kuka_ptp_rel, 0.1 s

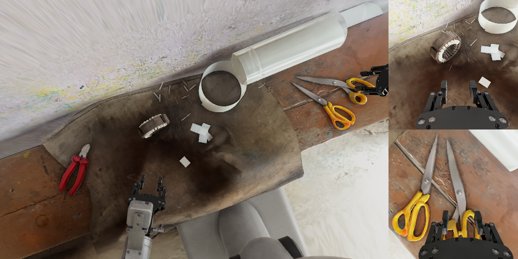R joints -4 55 -12 -56 11 -3 55, 331 -495 85, 35 38 -86, 74 -67 0, 41. L joints 51 24 2 -120 -1 14 -12, 269 193 165, 73 -32 -61, -47 -88 -9, 36. Camera 318 56 767, 7 -3 -100, -34 -94 0

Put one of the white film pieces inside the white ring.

R: PTP_REL {A1 -2.05, A2 1.46, A3 1.47, A4 -1.76, A5 1.17, A6 0.56, A7 0.12}
R: GRIP(41.5)
L: PTP_REL {A1 -3.40, A2 4.10, A3 1.73, A4 1.67, A5 1.87, A6 -0.23, A7 -3.98}
L: GRIP(35.5)
